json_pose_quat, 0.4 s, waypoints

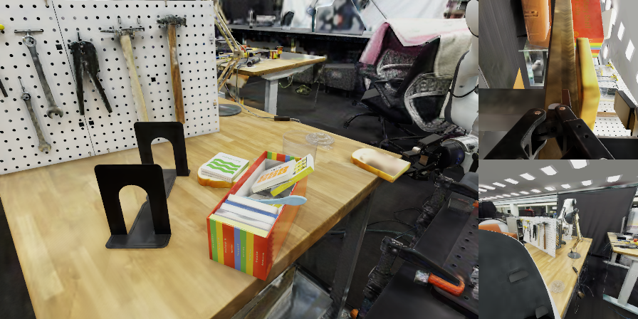R 317 -261 10, 41 91 -1, 2 0 100, 50. Camera 132 528 392, 65 -59 -48, -68 -74 -1
{"arm": {"position": [0.317, -0.261, 0.010], "rotation": [0.143, 0.156, 0.693, 0.689], "gripper": 0.050}}

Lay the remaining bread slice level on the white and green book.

{"arm": {"position": [0.325, -0.240, 0.013], "rotation": [0.147, 0.156, 0.709, 0.672], "gripper": 0.006}}
